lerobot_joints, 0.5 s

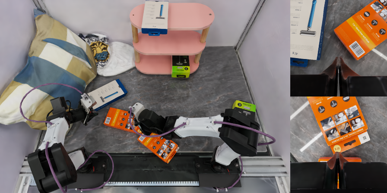R joints 67 91 47 -1 11 11, 171 47 70, 44 59 -68, 79 -62 -2, 0. L joints 22 62 28 -28 53 61, 241 272 85, 56 -65 -52, -78 -62 -6, 0. Camera -175 -3 944, 51 3 -86, 0 -100 -3
{"right_j1.pos": 67.2, "right_j2.pos": 90.7, "right_j3.pos": 47.1, "right_j4.pos": -0.7, "right_j5.pos": 10.8, "right_j6.pos": 11.4, "right_grip.pos": 0, "left_j1.pos": 21.8, "left_j2.pos": 62.3, "left_j3.pos": 28.0, "left_j4.pos": -28.0, "left_j5.pos": 53.4, "left_j6.pos": 61.0, "left_grip.pos": 0}

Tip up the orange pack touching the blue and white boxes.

{"right_j1.pos": 67.5, "right_j2.pos": 90.5, "right_j3.pos": 48.7, "right_j4.pos": -2.0, "right_j5.pos": 11.7, "right_j6.pos": 10.8, "right_grip.pos": 0, "left_j1.pos": 21.4, "left_j2.pos": 61.7, "left_j3.pos": 26.7, "left_j4.pos": -29.6, "left_j5.pos": 54.8, "left_j6.pos": 60.2, "left_grip.pos": 0}
